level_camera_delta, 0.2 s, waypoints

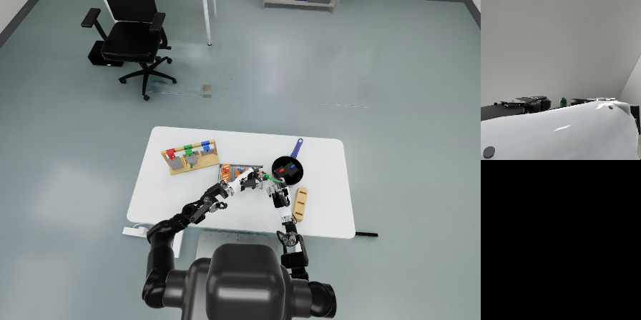R 177 893 330, -13 -89 43, 21 40 89, 23, tips -54 116 196, -56 175 187, -63 128 153, -84 130 144, -104 131 134. L 129 883 346, 87 -49 0, 21 37 91, 6, tips 38 134 189, 46 174 196, 56 130 159, 76 134 150, 96 137 141. Camera 1147, 2 90 43, 100 -2 0

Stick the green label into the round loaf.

R501515493499500500506t500501500i500499500 L500500500500500500494t500500500i500500500
